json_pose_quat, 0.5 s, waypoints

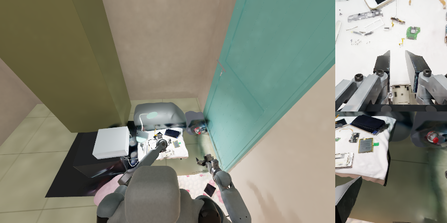R 418 -340 211, 79 20 -58, 25 -97 1, 101. L 608 17 69, 47 8 -88, 21 -98 3, 19. Camera -64 -38 1297, 68 -2 -73, -2 -100 0
{"right": {"position": [0.418, -0.340, 0.211], "rotation": [0.056, -0.882, -0.115, -0.453], "gripper": 0.101}, "left": {"position": [0.608, 0.017, 0.069], "rotation": [0.014, -0.963, -0.106, -0.246], "gripper": 0.019}}

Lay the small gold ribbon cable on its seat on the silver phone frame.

{"left": {"position": [0.631, 0.010, 0.012], "rotation": [0.026, -0.968, -0.120, -0.218], "gripper": 0.018}}
